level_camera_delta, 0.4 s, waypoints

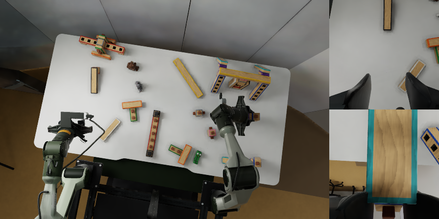R 364 1132 95, 70 72 1, 2 -4 100, 31. L -356 1067 71, -2 89 46, 100 3 -1, 46. Camera 1295, 0 99 11, 100 0 0

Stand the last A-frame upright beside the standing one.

R512510492496500493469 L500500500500500500501
